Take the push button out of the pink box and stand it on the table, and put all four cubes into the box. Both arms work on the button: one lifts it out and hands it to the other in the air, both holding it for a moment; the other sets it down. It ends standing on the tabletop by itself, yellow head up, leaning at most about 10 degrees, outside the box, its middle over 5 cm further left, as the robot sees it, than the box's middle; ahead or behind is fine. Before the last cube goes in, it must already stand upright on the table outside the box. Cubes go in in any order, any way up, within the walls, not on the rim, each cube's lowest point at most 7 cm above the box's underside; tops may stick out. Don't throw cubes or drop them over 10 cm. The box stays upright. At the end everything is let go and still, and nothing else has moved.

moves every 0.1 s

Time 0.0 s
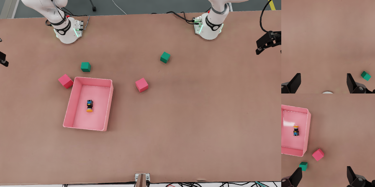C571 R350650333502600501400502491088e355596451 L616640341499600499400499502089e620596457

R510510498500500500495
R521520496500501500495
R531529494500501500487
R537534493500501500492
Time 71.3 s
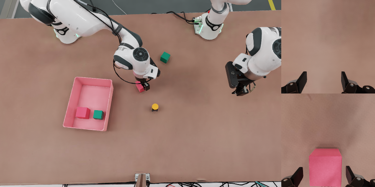C571 R496751357500600501553501415085e400633407 L617713337500600500495500600070e620598447

R501514497499503501500
R501510497499503501500
R501508498499503501500
R501508497499503500500
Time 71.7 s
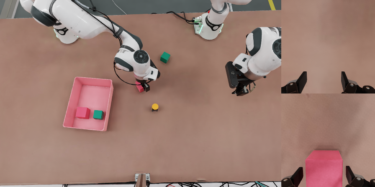C571 R496755357500600501553501415085e401636406 L617713337500600500495500600070e620598447

R501509497499503500500
R500508497
R500505498
R500502498
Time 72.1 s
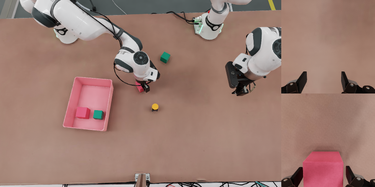C571 R496757357501600502552501415085e401637405 L617713337500600500495500600070e620598447

R500500498
R500499498
R500499498
hold
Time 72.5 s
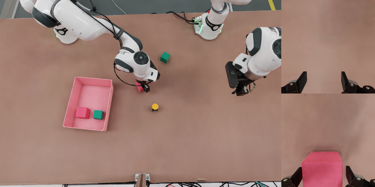C571 R496757356500600501551501414085e401637405 L617713337500600500495500600070e620598447

R500500499499501501460
R499500499499500501460
R499500500500500500460
R499500500500500500460
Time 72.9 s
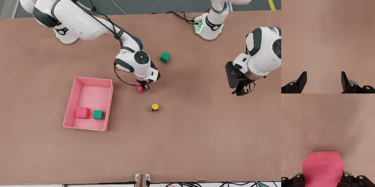C571 R496757356500600500551500414057e402637406 L617713337500600500495500600070e620598447

R499500500500500500460
R499500500500500500460
R499500500500500500460
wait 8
R499485501
R498470501
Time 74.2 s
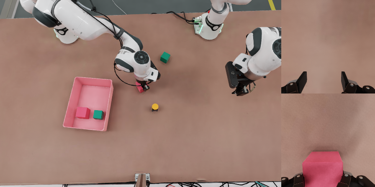C571 R496757356500600500551500414057e401636406 L617713337500600500495500600070e620598447

R495447500500503500490
R491429502501506501490
R481420504502509501490
R472418505504511500490
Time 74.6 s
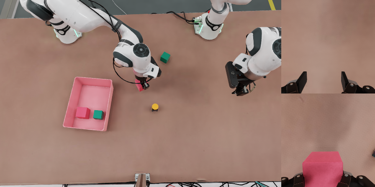C571 R496743353500600497547497412057e399630409 L617713337500600500495500600070e620598447

R458428505504512500490
R445439505504513500490
R440457506504512500490
R441471508504510500490
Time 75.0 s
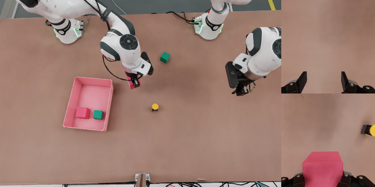C571 R483721348500600496534497406057e389618415 L617713337500600500495500600070e620598447

R444480509504509500490
R461488513504506499490
R463491511504505499490
R462493509503505498490
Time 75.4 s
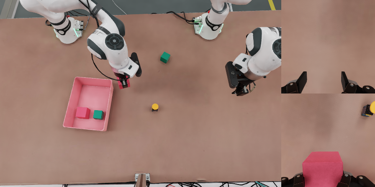C571 R469718347498600498527498404057e382611419 L617713337500600500495500600070e620598447

R457494506503506498490
R466494507503505497490
R463494506502505497490
R460494505502505497490
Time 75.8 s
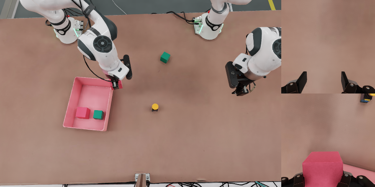C571 R459718345498600498520499402057e378608422 L617713337500600500495500600070e620598447

R454495504502505498490
R463495505502503498490
R462494504502504498490
R461494504502505497490
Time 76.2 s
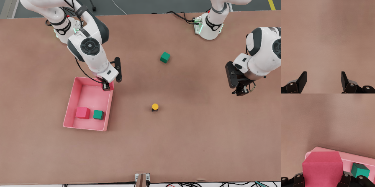C571 R448718343498600499515499401057e375606425 L617713337500600500495500600070e620598447

R456495502501506497490
R465495504501504497490
R464495504501504497490
R462496504501505497490
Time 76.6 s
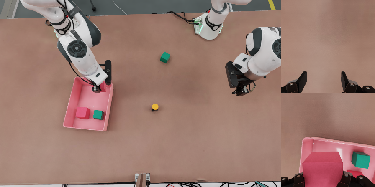C571 R436718340498600499507499400057e371603428 L617713337500600500495500600070e620598447

R457496502501506497490
R466496503501504498490
R465500503501504498490
R466505504501505497490
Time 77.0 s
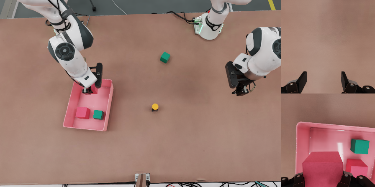C571 R424719338497600499501499400057e368602431 L617713337500600500495500600070e620598447

R461510503501506497490
R470507504502504497490
R473514504502504497490
R477521504501504496490
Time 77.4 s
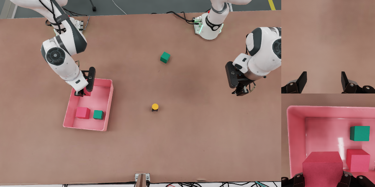C571 R414723336497600499495499400057e367602430 L617713337500600500495500600070e620598447

R476529503501505496490
R483524504501503497490
R488531503502502497490
R494536502501500497490
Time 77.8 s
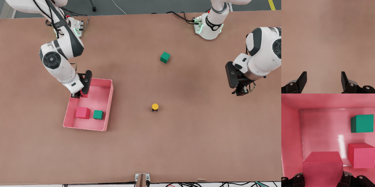C571 R408731336498600499491499400057e366602428 L617713337500600500495500600070e620598447

R495540501
R496543501
R496541500
R498536499
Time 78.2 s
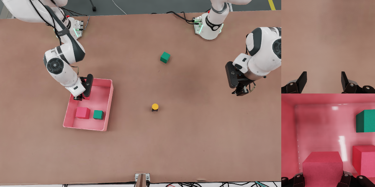C571 R408743336500600499491499400057e366605422 L617713337500600500495500600070e620598447

R499525499
R499519500
R500515500
R500513499
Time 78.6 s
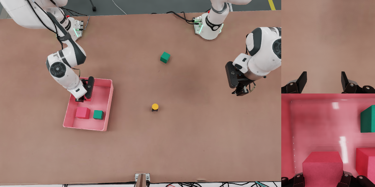C571 R407749336500600500492500400057e366608418 L617713337500600500495500600070e620598447

R500512500
R500512500
R500512500
R501512500
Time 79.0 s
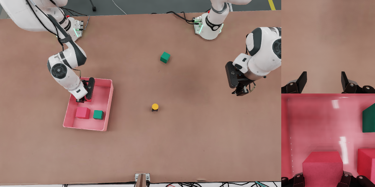C571 R407752336500600500492500400057e366609416 L617713337500600500495500600070e620598447

R501512500
R501509500
R501506499
R500503499
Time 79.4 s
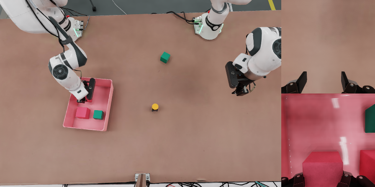C571 R407755337500600500492500400057e366610414 L617713337500600500495500600070e620598447

hold
hold
R500501499500500500529
R501501499500500500529
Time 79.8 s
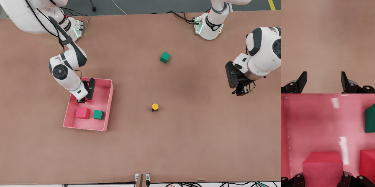C571 R407755336500600500492500400060e366610414 L617713337500600500495500600070e620598447

R501501499500500500529
R501501499500500500522
R501501499500500501510
hold
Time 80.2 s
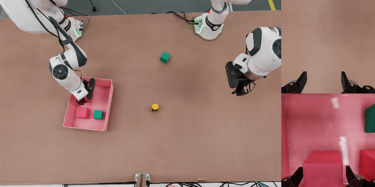C571 R407755336500600500492500400085e366610414 L617713337500600500495500600070e620598447

hold
hold
hold
hold
